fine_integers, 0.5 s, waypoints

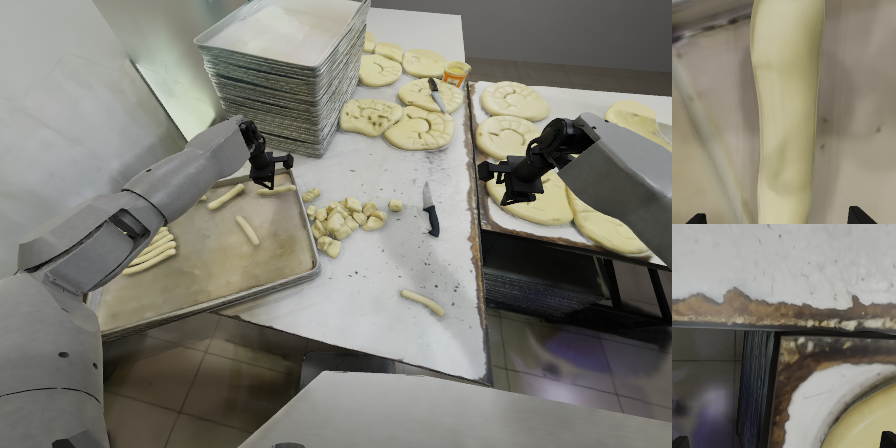R 572 -377 251, 13 -5 -99, 99 -9 13, 65. L 690 318 123, 2 -11 -99, -100 -8 -1, 50. Base. Head 2 60. Camera 156 64 765, 50 2 -87, 4 -100 0
57169,-37741,25127,22237,20347,938,6549,69038,31821,12292,22493,-20863,1328,4975,0,0,0,426,10542

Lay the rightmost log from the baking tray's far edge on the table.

57165,-37723,25127,22236,20355,930,6652,69103,31048,7995,22339,-20688,1533,5060,-3,-1,4,404,10545
